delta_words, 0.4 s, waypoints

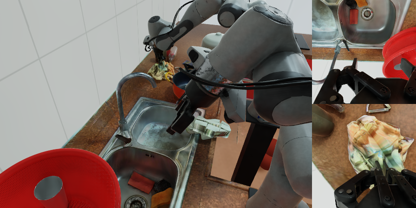R 32 680 1384, 12 94 32, 47 23 -85, 9. L 50 400 449, -44 88 19, -33 3 -94, 87. Camera 793, 0 60 80, 100 0 0

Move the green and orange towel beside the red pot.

R right 1 down 1 close 9 L open 1
